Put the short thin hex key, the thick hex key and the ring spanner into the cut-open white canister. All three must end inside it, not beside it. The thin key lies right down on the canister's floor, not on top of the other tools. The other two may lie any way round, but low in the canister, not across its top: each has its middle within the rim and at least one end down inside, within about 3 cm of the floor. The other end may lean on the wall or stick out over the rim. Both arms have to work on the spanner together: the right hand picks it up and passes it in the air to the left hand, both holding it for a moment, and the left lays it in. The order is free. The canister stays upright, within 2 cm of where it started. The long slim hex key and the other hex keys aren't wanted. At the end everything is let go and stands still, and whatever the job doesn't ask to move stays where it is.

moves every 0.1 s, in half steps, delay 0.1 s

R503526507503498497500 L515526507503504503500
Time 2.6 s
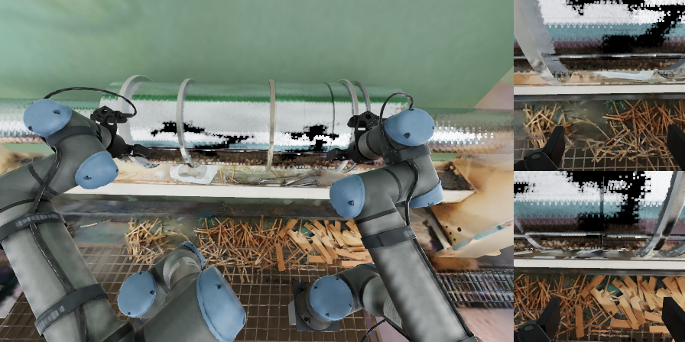C550 R577629371498586551600500502087 L397631373500587549600500500088

R503552513505494495500 L532550515507506506500
R506588522510490490500 L552584524510512508500
R507600526512488490500 L560596527512512511500
R508618530513486486500 L569616531514516511500
R509624535513486486500 L572620534515516514500
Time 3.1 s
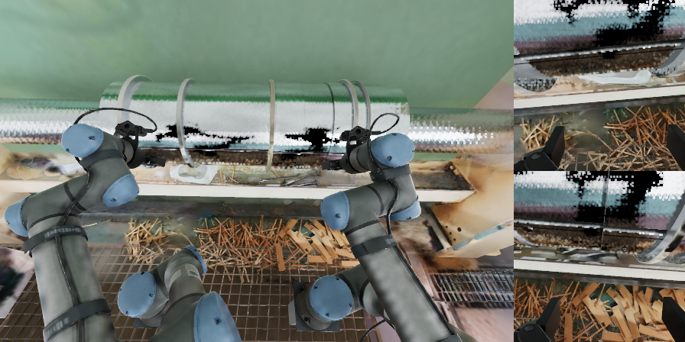C550 R578644375500582557600495508087 L406646377499584555600506493088

R509632535514486485500 L576624535515518514500
R509632535515486487500 L576624535515516514500
R509632535515484487500 L576626535514516511500
R510632537515484487500 L574626534514516511500
R510630537514484485500 L574624534514518513500
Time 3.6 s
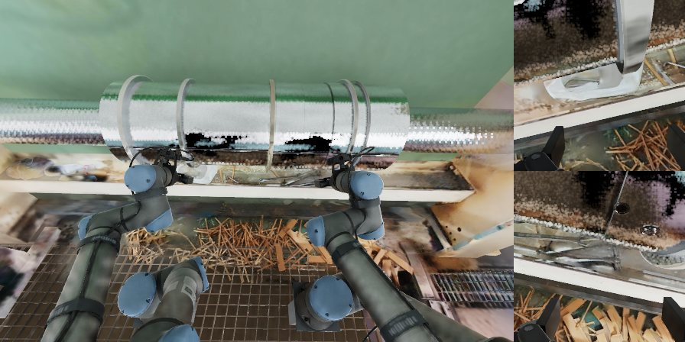C550 R580673383501575566597483518087 L423673385498576565597518481088

R510626537513484486500 L574622534515516514500
R509612533511486488500 L567610531514514511500
R508598528508488490500 L560600525510512508500
R506576522506492491500 L545576520509510508500
R504562517506492493500 L537564516507508508500
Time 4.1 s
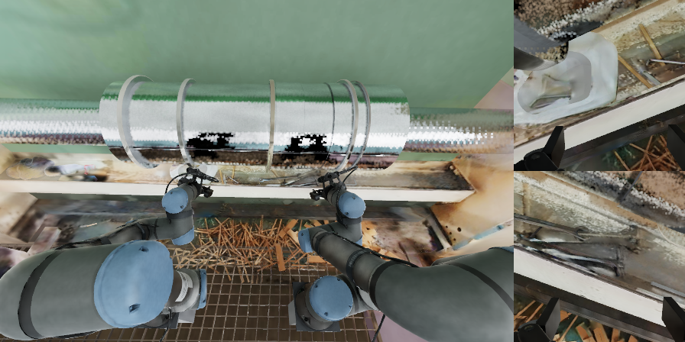C550 R582698391501568573592471526087 L438698392500569573592529473088

R502534509503496497500 L519534508503504503500
R502516502 L508516502
hold
hold
hold
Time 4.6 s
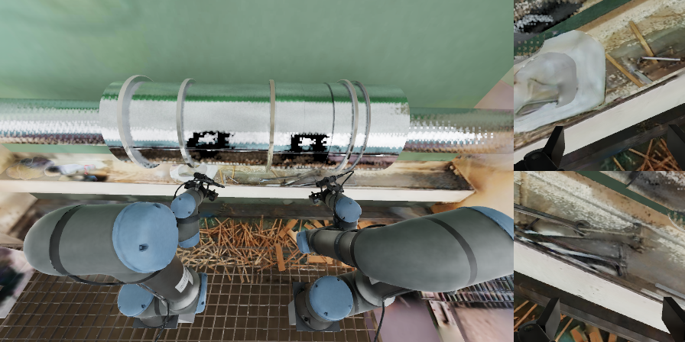C550 R582704393501567574591469528087 L442704394501567574591531471088

hold
L512506509497516524491
L522512519492530545491
L533518528490546565482
L533520530488546567491
L536520530489548571482
L536518530489548571491
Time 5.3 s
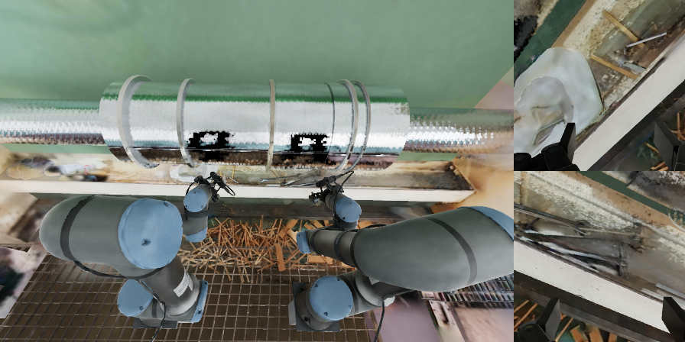C550 R582704393501567574591469528087 L448707399492571570557561445070

L536520530489548571482
L536520530487548571491
L536520530487548571482
L536518530487548571491
L536518532487548571483
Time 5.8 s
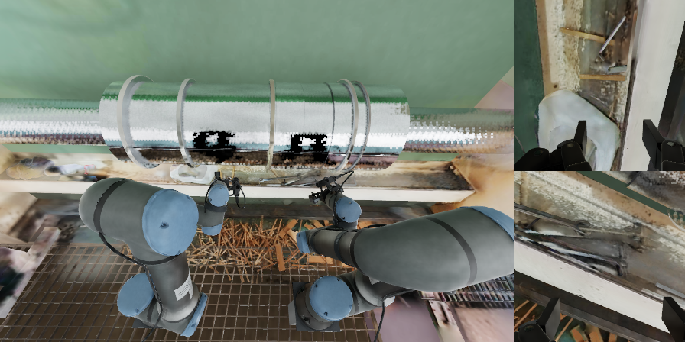C550 R582704393501567574591469528087 L455711405480570569500570429048

L538518535485548570490
L537516539481548570483
L538514543479548569490
L538514549477546569482
L539516556473546568490
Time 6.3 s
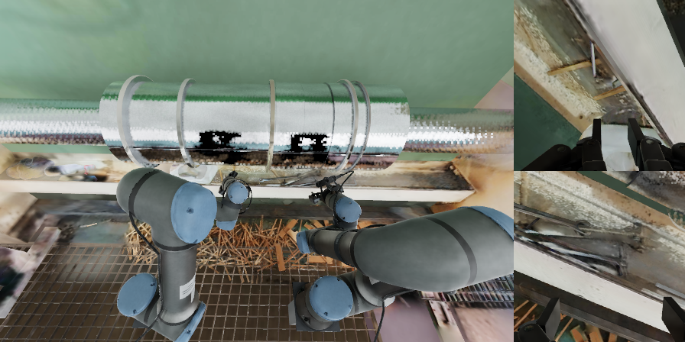C550 R582704393501567574591469528087 L463714413469565569440544433025

L539518557472542562491
L535518555472538555500
L529516545477528542500
L523514538479522532500
L512508521488512518500
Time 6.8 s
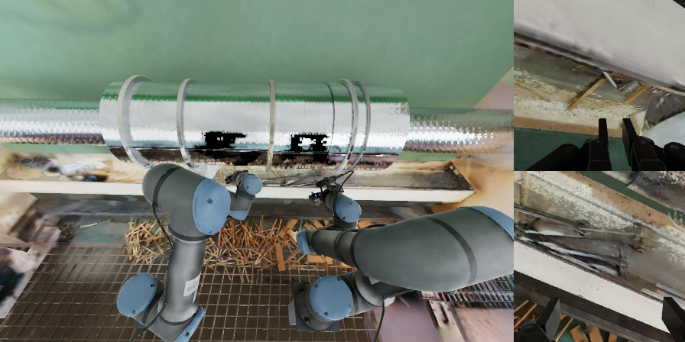C550 R582704393501567574591469528087 L471718426461564566413497451016

L506504510496506507500
hold
hold
hold
hold
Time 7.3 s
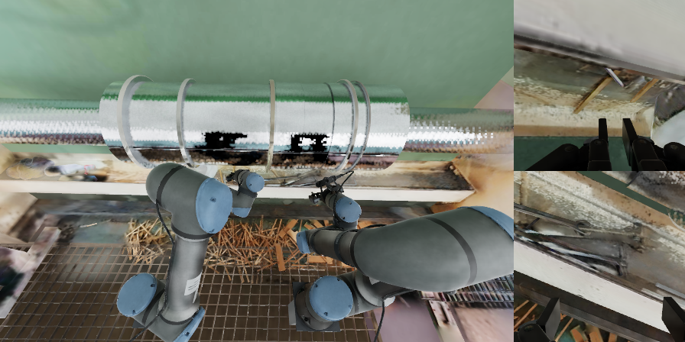C550 R582704393501567574591469528087 L472719427461564566412493454016

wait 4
L499522504494500501500
L496544507487500501500
L496558509482498500500
L496556509482496500500
L496542507486496499500
L497532505488496497500
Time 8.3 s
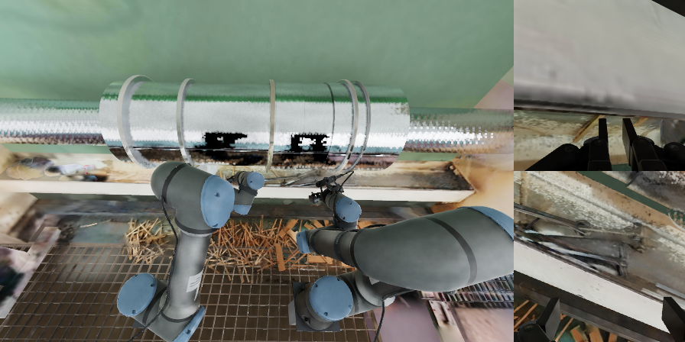C550 R582704393501567574591469528087 L471728428459570559412488454016

L498518502493496496500
L500514502492496498500
L500510502
L499506504
L498504502498500498484
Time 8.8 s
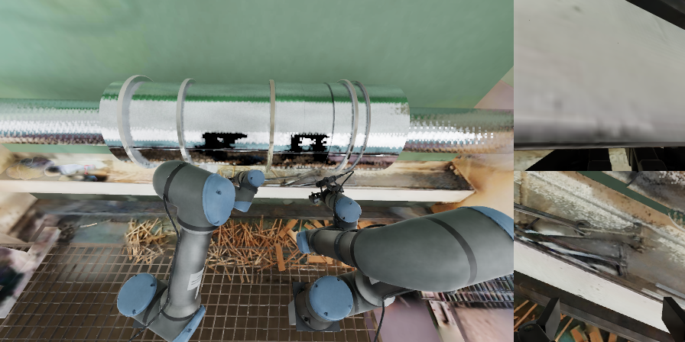C550 R582704393501567574591469528087 L471733428459574553413486453016

L500500502498500498484
L500500502498500500485
hold
hold
hold
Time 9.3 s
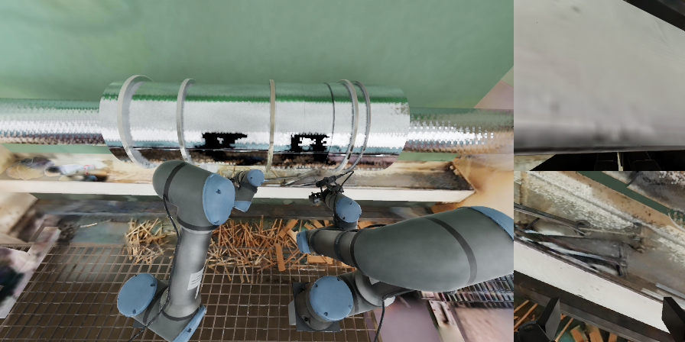C550 R582704393501567574591469528087 L471733428459574553413485453004

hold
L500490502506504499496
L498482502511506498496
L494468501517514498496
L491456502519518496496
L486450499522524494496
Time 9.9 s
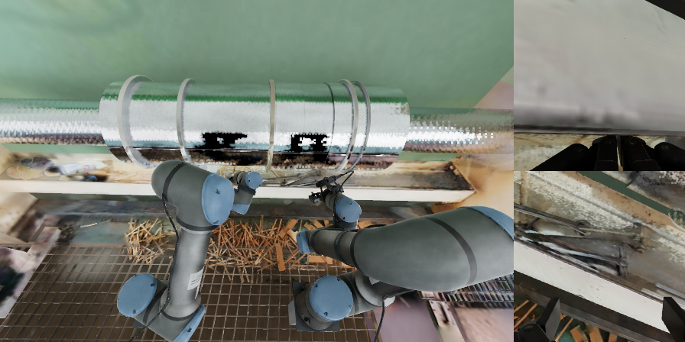C550 R582704393501567574591469528087 L470729429463571560410490457003

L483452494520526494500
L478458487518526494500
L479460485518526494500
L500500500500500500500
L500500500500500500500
